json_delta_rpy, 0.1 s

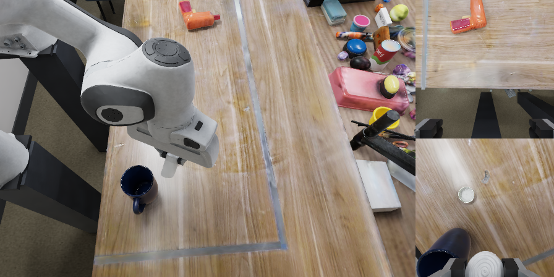R 513 -343 177, -8 -16 -98, 89 -46 0, 30. L 332 251 305, 1 1 -100, 0 -100 -1, 78. Camera 576 -598 756, 3 45 -89, 100 -7 0

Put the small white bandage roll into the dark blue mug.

{"right": {"position": {"x": -10.6, "y": -4.2, "z": 1.4}, "rotation": {"roll": 1.9, "pitch": -0.8, "yaw": -0.1}, "grip": 0.00}}
